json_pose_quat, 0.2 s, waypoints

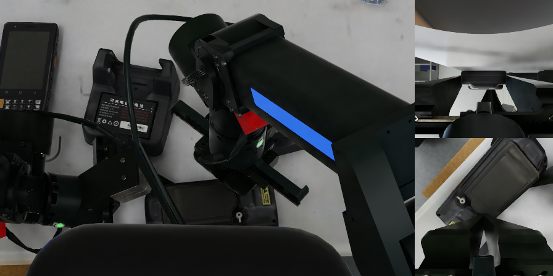R 400 -15 40, 0 0 -100, 64 77 0, 0. L 375 62 15, 11 -89 -44, 99 12 0, 68. Camera -9 4 849, 50 1 -87, 2 -100 0
{"right": {"position": [0.400, -0.015, 0.040], "rotation": [0.001, 0.341, 0.940, 0.002], "gripper": 0.000}, "left": {"position": [0.375, 0.062, 0.015], "rotation": [0.396, 0.564, 0.636, -0.347], "gripper": 0.068}}

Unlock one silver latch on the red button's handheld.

{"right": {"position": [0.401, -0.016, 0.034], "rotation": [-0.005, 0.583, 0.812, 0.007]}, "left": {"gripper": 0.027}}
